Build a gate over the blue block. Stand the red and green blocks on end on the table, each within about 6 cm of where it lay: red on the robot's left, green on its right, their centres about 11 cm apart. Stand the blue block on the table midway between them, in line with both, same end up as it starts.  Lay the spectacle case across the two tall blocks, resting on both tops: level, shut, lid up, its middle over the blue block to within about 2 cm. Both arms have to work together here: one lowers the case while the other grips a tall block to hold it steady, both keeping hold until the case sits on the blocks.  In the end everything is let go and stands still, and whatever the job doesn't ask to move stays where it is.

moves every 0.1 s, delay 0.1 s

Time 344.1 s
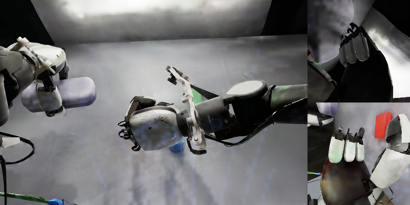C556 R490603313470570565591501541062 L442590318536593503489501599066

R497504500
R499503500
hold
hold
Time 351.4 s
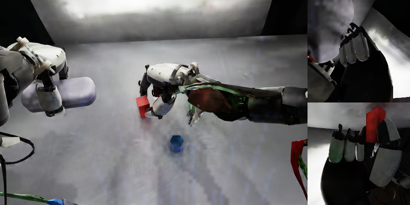C556 R491611323434572478532501405028 L442590318536593503489501599065

R499508500
R499508500
R500508499
R501507498
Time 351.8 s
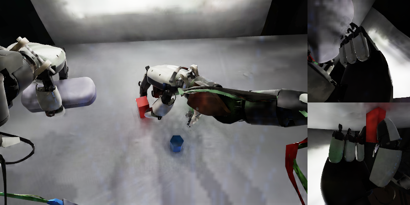C556 R490612324432571480531502405028 L442590318536593503489501599065

R502507497
R500500500500500500490
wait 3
R500501499500500500528
R500501499500500500528
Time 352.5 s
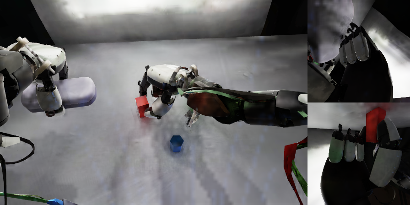C556 R490612324432571480531502405028 L442590318536593503489501599065

R500501499500500500521
R500501499500500500513
R500500499500500500508
R500500500500499500506
